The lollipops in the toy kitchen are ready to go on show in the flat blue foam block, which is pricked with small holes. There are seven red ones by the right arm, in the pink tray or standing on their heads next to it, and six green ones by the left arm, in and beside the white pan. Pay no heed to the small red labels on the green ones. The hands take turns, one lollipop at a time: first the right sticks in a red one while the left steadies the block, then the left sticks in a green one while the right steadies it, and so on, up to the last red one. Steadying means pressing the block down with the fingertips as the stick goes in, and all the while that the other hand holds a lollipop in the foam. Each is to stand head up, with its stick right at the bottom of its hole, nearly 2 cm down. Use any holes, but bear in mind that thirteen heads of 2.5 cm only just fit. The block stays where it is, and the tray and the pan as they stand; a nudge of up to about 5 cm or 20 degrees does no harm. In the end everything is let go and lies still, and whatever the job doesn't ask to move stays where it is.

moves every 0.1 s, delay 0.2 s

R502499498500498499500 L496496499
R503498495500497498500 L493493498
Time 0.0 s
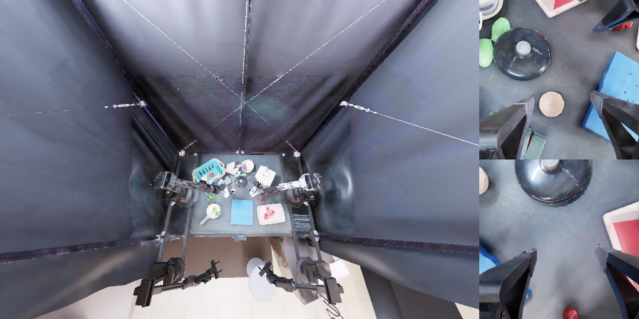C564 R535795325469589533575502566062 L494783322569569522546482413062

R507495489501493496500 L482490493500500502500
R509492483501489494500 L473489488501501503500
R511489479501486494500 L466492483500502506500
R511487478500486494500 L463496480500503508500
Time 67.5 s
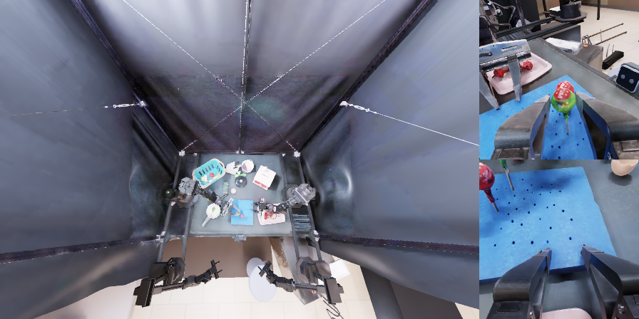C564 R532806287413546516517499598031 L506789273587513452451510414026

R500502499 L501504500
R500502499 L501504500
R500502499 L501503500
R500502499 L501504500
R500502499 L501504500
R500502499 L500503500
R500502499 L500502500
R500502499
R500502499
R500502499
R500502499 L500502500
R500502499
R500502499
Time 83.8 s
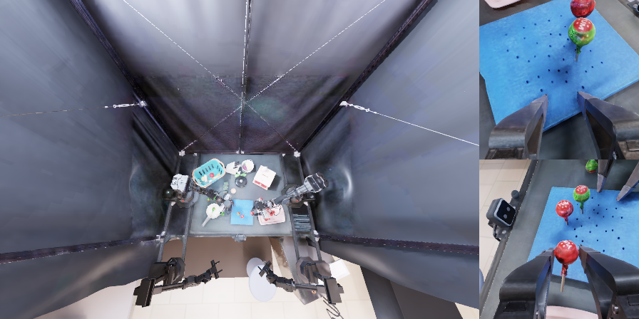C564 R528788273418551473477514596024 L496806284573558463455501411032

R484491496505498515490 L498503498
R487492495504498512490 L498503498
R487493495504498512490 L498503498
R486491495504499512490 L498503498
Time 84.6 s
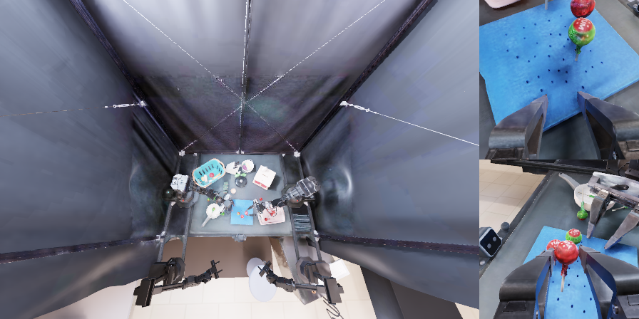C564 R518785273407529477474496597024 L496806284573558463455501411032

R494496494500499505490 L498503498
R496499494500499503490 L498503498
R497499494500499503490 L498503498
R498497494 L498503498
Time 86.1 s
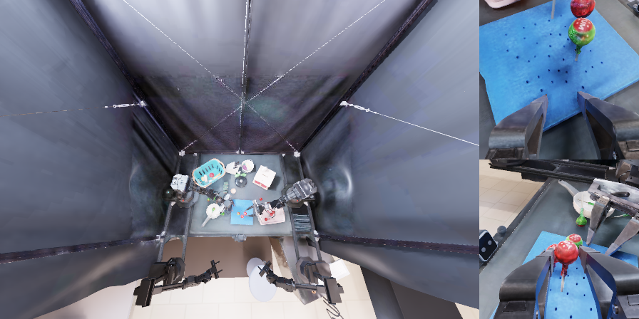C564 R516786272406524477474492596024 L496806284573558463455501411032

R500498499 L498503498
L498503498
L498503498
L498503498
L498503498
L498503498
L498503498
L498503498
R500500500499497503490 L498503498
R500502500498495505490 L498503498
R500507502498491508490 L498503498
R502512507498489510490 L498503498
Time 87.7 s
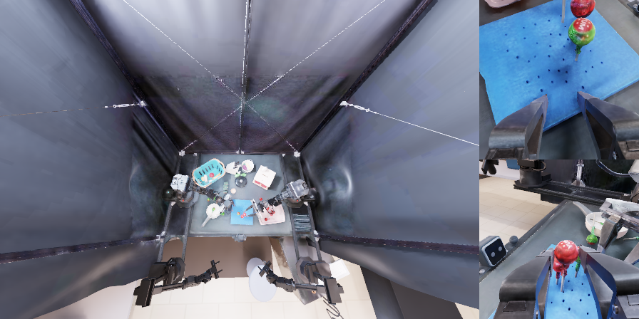C564 R516786271409506460459490591024 L496806284573558463455501411032

R502508504 L498503498
R501507505 L498503498
R501506505 L498503498
R501506505 L498503498
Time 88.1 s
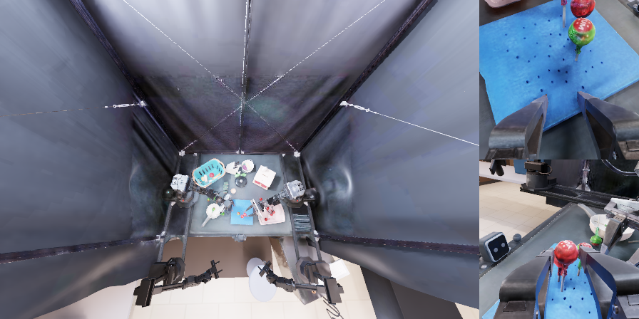C564 R516788270409505458458490590024 L496806284573558463455501411032

R501506505 L498503498
R501506505 L498503498
R501505505 L498503498
R501505505 L498503498
R501505505 L498503498
R501505505 L498503498
R501505505 L498503498
R501505504 L498503498
R502505503 L498503498
R502504503 L498503498
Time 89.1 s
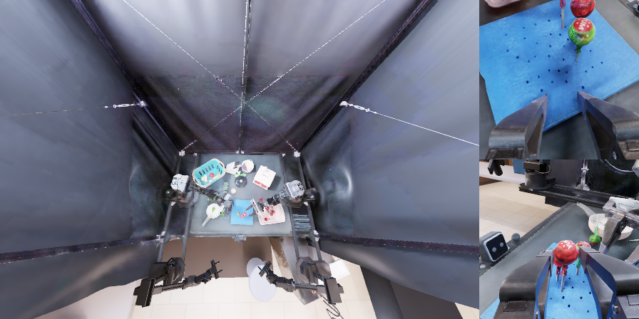C564 R516788271409505459459490591024 L496806284573558463455501411032

R501503503 L498503498
R501503502 L498503498
R501503502 L498503498
R501503502 L498503498
R501503502 L498503498
R501503502 L498503498
R501503502 L498503498
R501503502 L498503498
R501502502 L498503498
R501502502 L498503498
L498503498
L498503498
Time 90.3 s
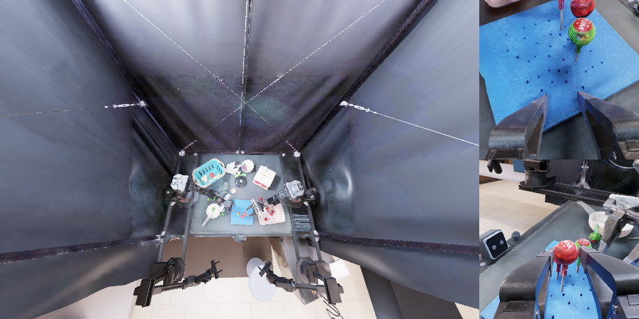C564 R516789271409506459459491591024 L496806284573558463455501411032

L498503498
R501501501 L498503498
R501501502 L498503498
R501502502 L498503498
R501501502 L498503498
L498503498
L498503498
L498503498
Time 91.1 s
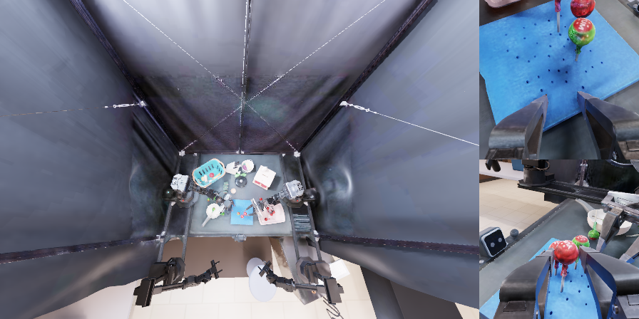C564 R517790272409506459459491591024 L496806284573558463455501411032

L498503498
L498503498
L498503498
L498503498
L498503498
R500501500 L498503498
R500501499 L498503498
R500502499 L498503498
R500504499 L498503498
R501506499 L498503498
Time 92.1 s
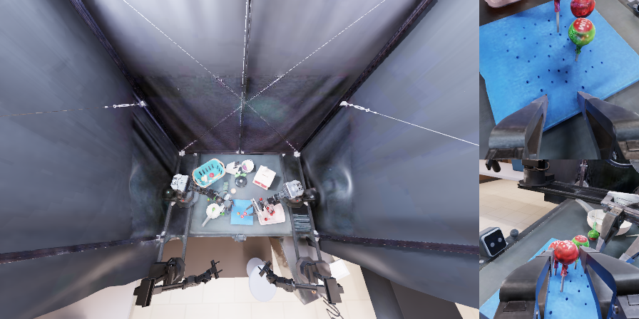C564 R517790272409506459459491591024 L496806284573558463455501411032

R500506499 L498503498
R500508499 L498503498
R500510499 L498503498
R500512498 L498503498
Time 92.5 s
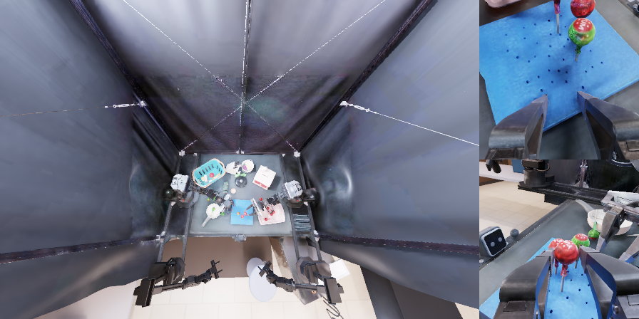C564 R517790272409504459459491591024 L496806284573558463455501411032

R501512498 L498503498
R501513498 L498502498
R500508498 L498503498
R500507498 L498503499
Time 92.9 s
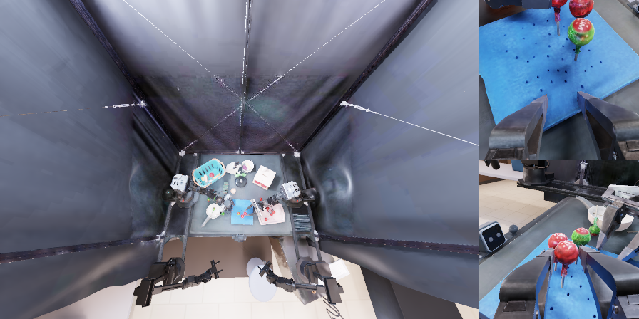C564 R517794273409506460459492591024 L496806284573558463455501411032

R500506497 L498502499
R500508497 L498502499
R500500500500500500490 L498502499
R500500500 L498502499
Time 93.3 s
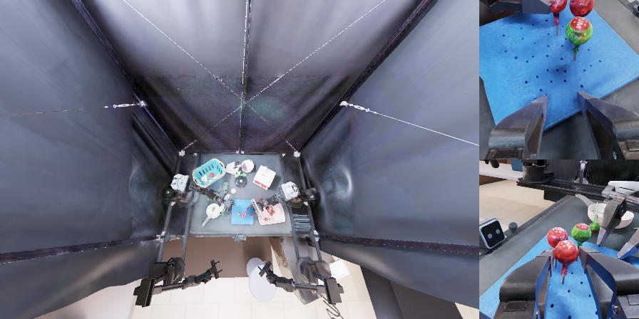C564 R517795273409504460460492591024 L496806284573558463455501411032

L498502499
L498502499
R500500500500500500514 L498502499
R500500500500500500507 L498502499
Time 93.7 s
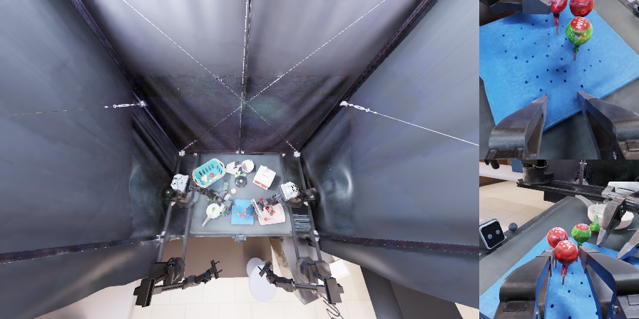C564 R517795273409504460460492591024 L496806284573558463455501411032

L498502499
L498502499
L498502499
L498502499
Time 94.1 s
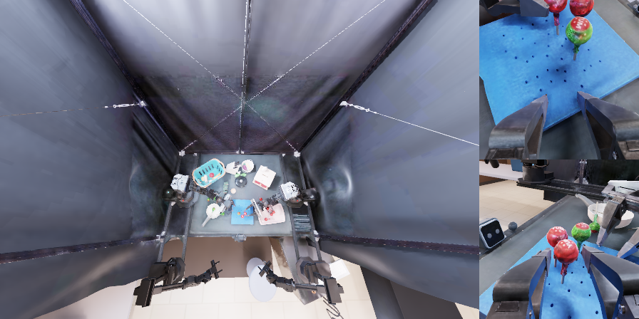C564 R517795273409504460460492591031 L496806284573558463455501411032

L498502499
R505500502 L498502499
R510500504 L498502499
R514500503503503500500 L497497499
R516500502505506499500 L495491500
R515499495508510499500 L492482500502499502500
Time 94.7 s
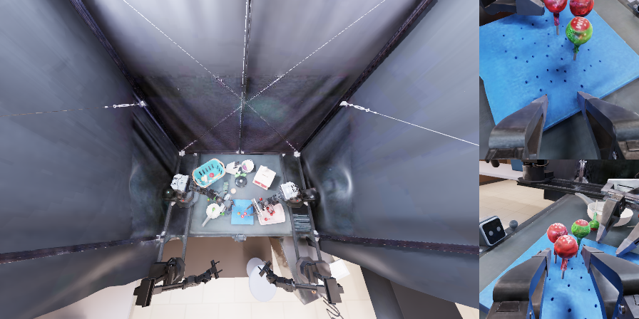C564 R519796275408506461461491592031 L496806284573558463454501411032

R513499487510513499500 L490473500503497503500
R511500484510516497500 L488473498506493506518
R509501484509518496500 L486476495509490509518
R507499485505519496500 L486481493508488512511
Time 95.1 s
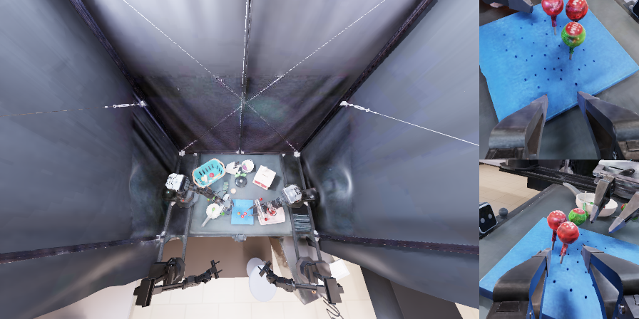C564 R524798273403512477475480595031 L493801284570564469458502409039

R505499485502520495500 L489481492506486513500
R504498486497520494500 L491482494504485514500
R505498486494519494500 L492482494503485514500
R504497486491518494500 L492484494502486515500
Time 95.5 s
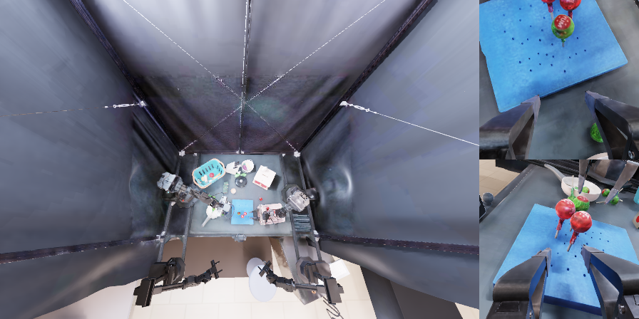C564 R526800270402520502497474597031 L487797281560578486471505405050

R504498486490518493500 L493483493501487515500
R504497485488517492500 L493484493500487516500
R504497484486515492500 L493487493500487517500
R504498484485514492500 L493488494500488517500
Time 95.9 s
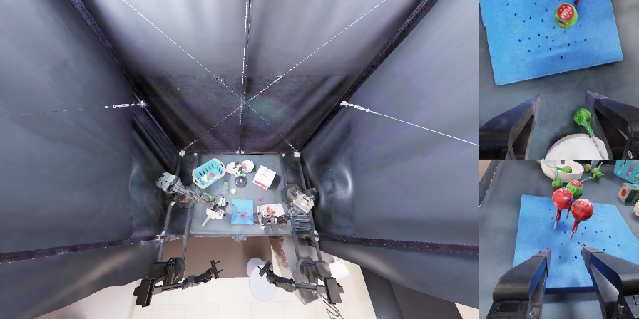C564 R528802268407530523518481597031 L483793279544590497486503401050

R503498484485513492500 L494488494499489517500
R502500485487510494500 L494489494498489518500
R501502486489507496500 L494488494498489518500
R500504488493503499500 L495489496498489518500
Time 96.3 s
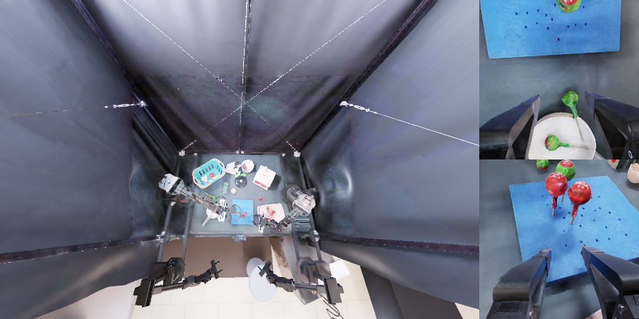C564 R530804266417544534534492594031 L480791276523597501499501400050

R500505489496500500500 L495489497498489518500
R500505490 L497489498498490517500
R499505490 L497490499498492516500
R499502490 L499494499498494511500
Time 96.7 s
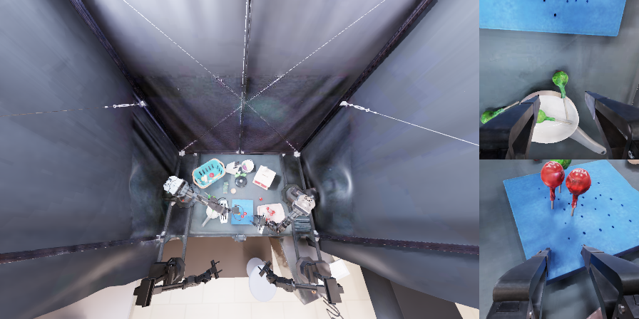C564 R530806265419547535538496592031 L476789274499600501510501400050

R500503491 L499498500498495508500
R500502490 L501501501499496503500
R500502491 L503502501
R500502491 L504500502
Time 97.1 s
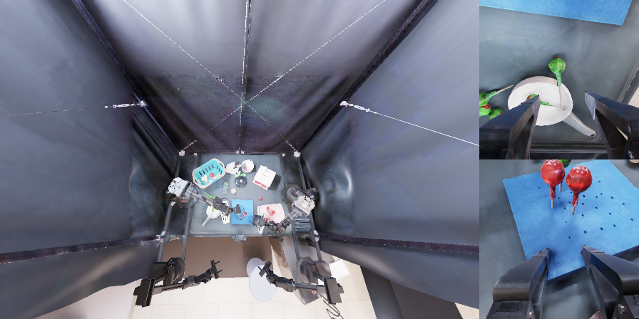C564 R530806265418546535538497592031 L475790274486599499514501401050

R500502491 L503499502
R501502491 L502498503
R500501491 L502498503
R500501491 L501498503
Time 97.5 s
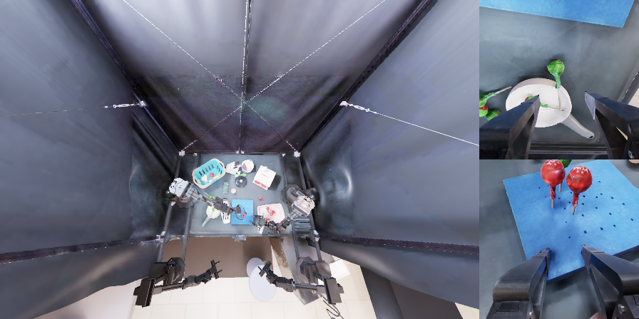C564 R530806265418546535538497592031 L475791273486599499515501401050

R500501491 L501498503
R501502491 L501497503
R500501491 L501497503
R500501491 L501497503
R500501491 L501497503
R500501491 L501497503
R500501491 L501497503
R501502491 L501497503
R500501491 L500497502
R500502491 L500498501
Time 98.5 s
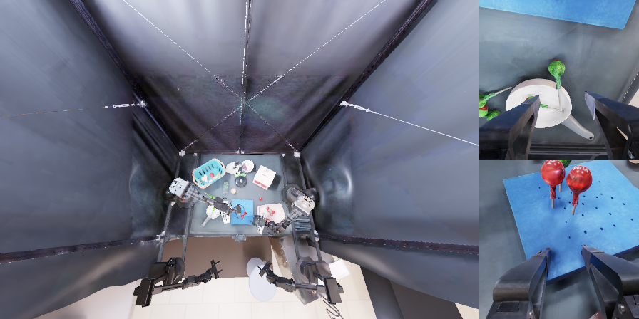C564 R530806265418546535538497592031 L476791274486599499516501401050

R501502491 L500498500
R500501491 L500497500
R500502491 L500497500
R500501491 L500497500
R501502491 L500497500
R500501491 L500497500
R500501491 L501497500
R500501491 L501498500
R500501491
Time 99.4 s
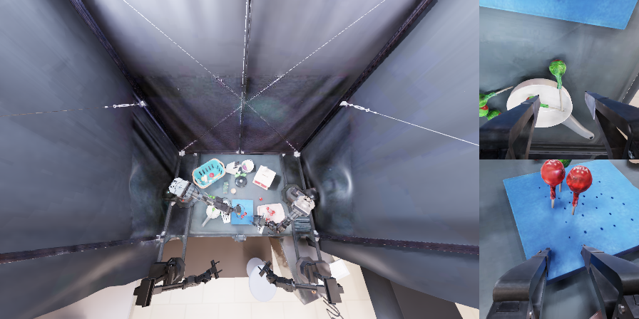C564 R530806265418546535538497592031 L475790274487599499516501401050

R500501491
R500501491 L501502501500503500480
R500501491 L502505502500506500480
R500501491 L501514502500507500488
R500501491 L500523503500507500500
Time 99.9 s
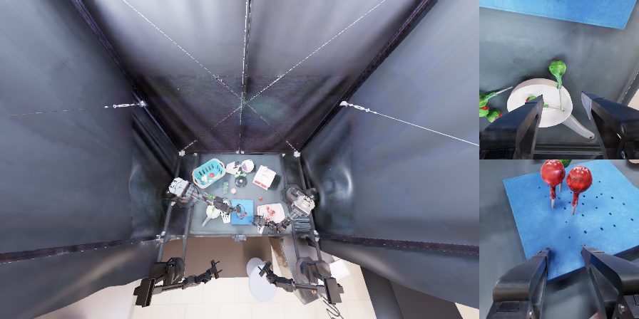C564 R530806265418546535538497592031 L476790274487599499514501401031

R500501491 L498533503500506501500
R500501491 L497534503501505502500
R500501491 L497527502501503502500
R500501491 L497523501
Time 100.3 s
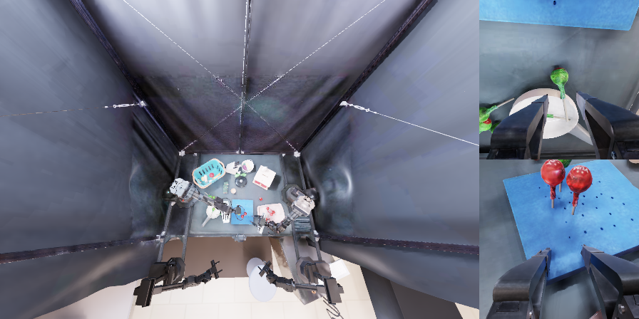C564 R530806265418546535538497592031 L476798275488599499507500400030

R500501491 L497522501
R500501491 L496521501
R500501491 L497518500
R500501491 L497514500
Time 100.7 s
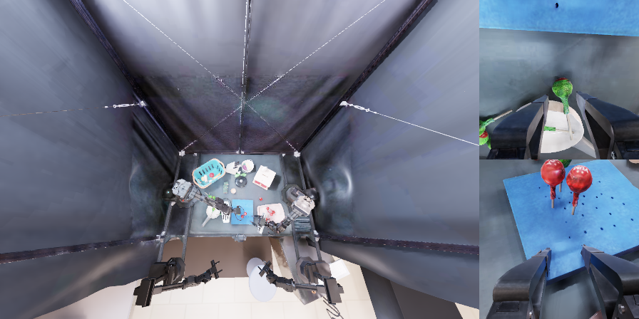C564 R530806265418546535538497592031 L475804275487599499507500400030

R500501491 L497513500
R500501491 L496514500
R500501491 L496514500
R500501491 L497512499
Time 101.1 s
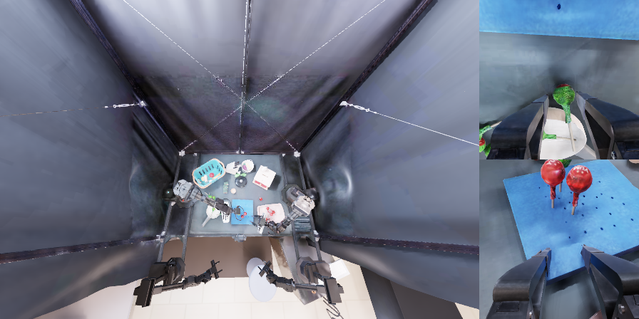C564 R530806265418546535538497592031 L475807275487599499507500400030

R500501491 L497511499
R500501491 L497510499
R500501491 L497508499
R500501491 L497507499
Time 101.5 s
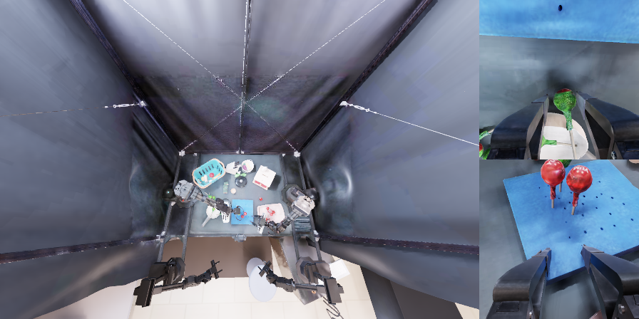C564 R530806265418546535538497592031 L475809275488599499507500400030

R500501491 L497506499
R500501491 L497506499
R500501491 L497506499
R500501491 L497506499
R500501491 L497505499
R500501491 L496506499
R500502491 L497505499
R500501491 L498505499
R501502491 L498505499
R500501491 L497505499
R500502491 L497505499
R500502491 L498505499
R501502491 L498505499
R501502491 L497505499
R501502491 L498505499
R500502492 L498505499
R501502491 L498505499
R501502491 L498505499
R501502491 L497505499
R501502491 L498504499
R501502491 L499502499
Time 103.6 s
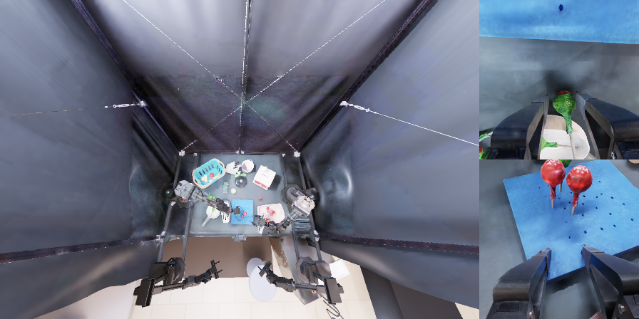C564 R530806265418546535538497592031 L474810275487599500507501400030

R501502491 L498502499
R501502491 L498502499
R501502491 L499502499500501500479
R501502491 L498502499500501500479
R501502491 L498502499500501500484
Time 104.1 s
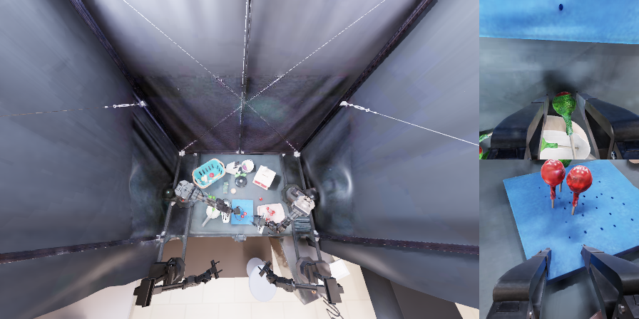C564 R530806265418546535538497592031 L474810275487599500507501400026

R501502491 L499502499500501500484
R501502491 L498502499500501500484
R501502491 L498500499
R501502491 L498499499
R501502491 L500492497499501499490
R501502491 L501486497498502497490
R501502491 L504483494494505491490
R501502491 L508482491491507486490
R501502491 L510485489490508482490
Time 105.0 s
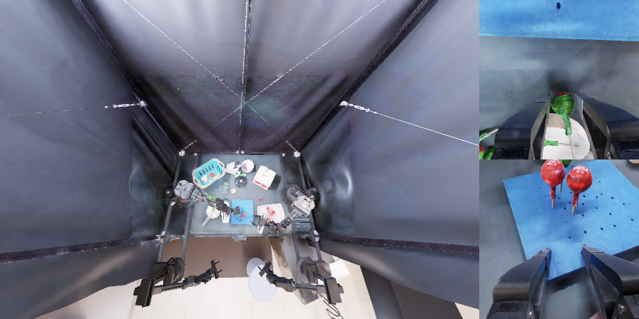C564 R530806265418546535538497592031 L475808275490599498504498400026

R501502491 L511487489490508481490
R501502491 L511488489491509481490
R501502491 L512489489491509481490
R501502491 L512491488492509480490
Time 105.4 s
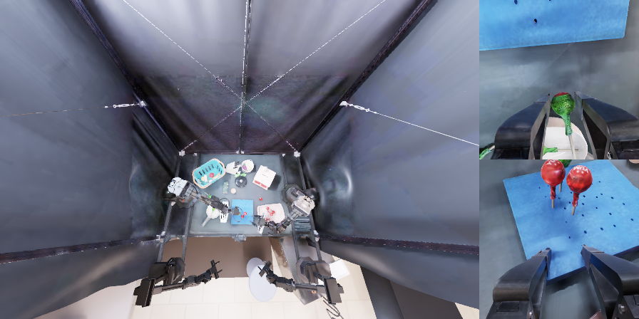C564 R530806265418546535538497592031 L478804272510599486492487401026

R501502491 L512492487493508480490
R501502491 L512497487495508479490
R501502491 L512500487495508479490
R501502491 L508506491497506486490
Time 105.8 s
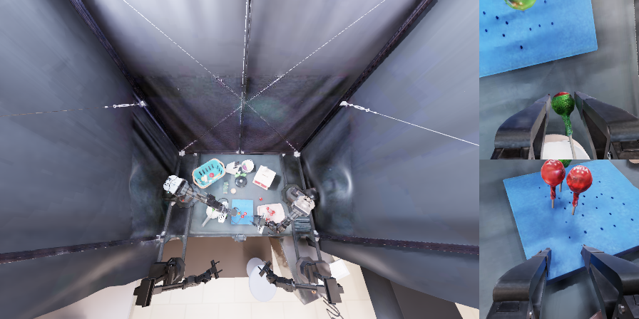C564 R530806265418546535538497592031 L482802269531592477478483404026

R501502491 L504508495498502493490
R501502491 L502510497
R501502491 L500512498
R501502491 L500512499
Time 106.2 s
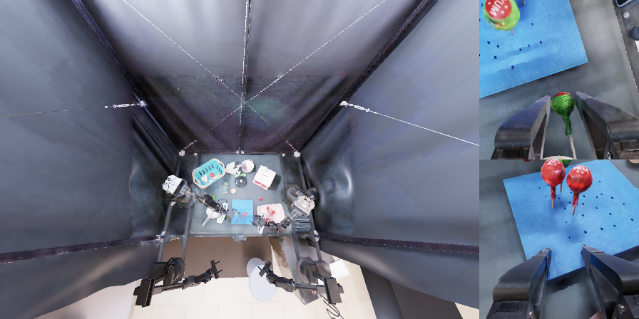C564 R530806265418546535538497592031 L484804267541587473472484405026

R501502491 L499509499
R501502491 L499509498
R501502491 L499509498
R501502491 L498509499
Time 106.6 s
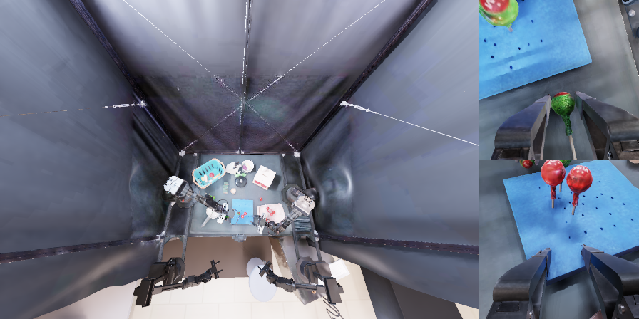C564 R530806265418546535538497592031 L485807267541587473472484405026

R501502491 L498507499
R501502491 L499505499
R501502491 L499504499
R501502491 L499503499
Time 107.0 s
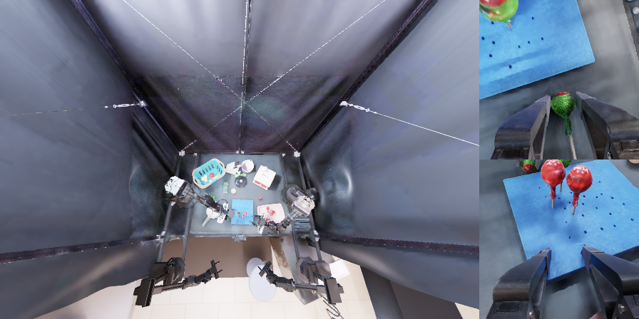C564 R530806265418546535538497592031 L484808267541587473472484405026

R501502491 L499503499
R501502491 L499503498
R501502491 L499503498
R501502491 L499503499
R501502491 L499502499
R501502491 L499502499
R501502491 L499503499
R501502491 L499502499
R501502491 L499502499
R501502491 L499503499
R501502491 L499503499
R501502491 L499502499
R501502491 L499502499
R501502491 L499503499
R501502491 L499502499
R501502491 L499502499
R501502491 L499503499
R501502491 L499503499
R501502491 L499502499
R501502491 L499502499
R501502491 L499503499
R501502491 L499502499
R501502491 L499502499501501500514
R501502491 L499503499501501500512
R501502491 L499502498500501500509
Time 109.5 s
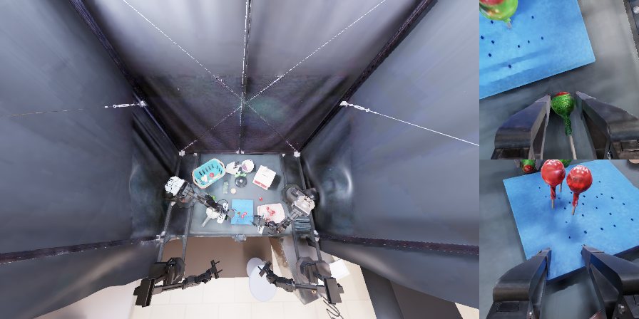C564 R530806265418546535538497592031 L484808267541587473472484405028

R501502491 L499502498
R501502491 L499502498
R501502491 L499502499
R501502491 L499497499
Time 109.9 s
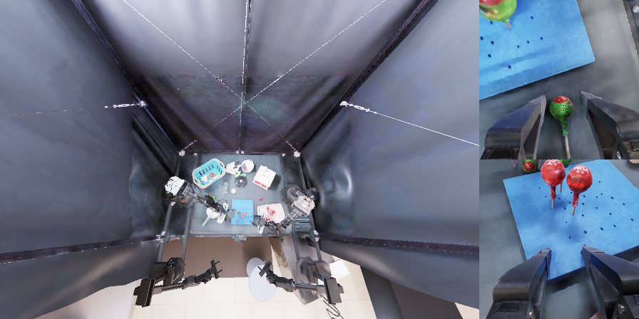C564 R530806265418546535538497592031 L484808267541587473471484406037

R501502491 L499491499
R501502491 L499482498502500504500
R501502491 L501475497503501508500
R501502491 L503471497506502512514
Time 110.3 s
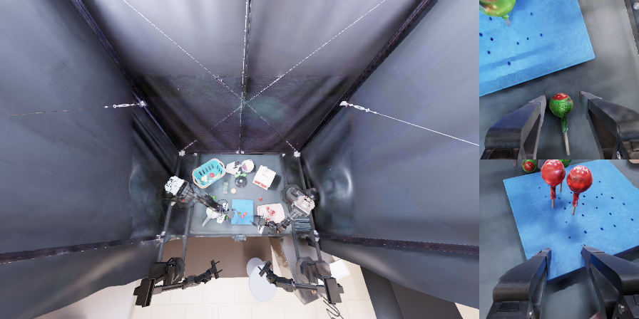C564 R530806265418546535538497592031 L483807267538589474473484405037

R501502491 L503470498508502515514
R501502491 L503473499511501516508
R501502491 L502479499513501516500
R501502491 L502485499513501515500
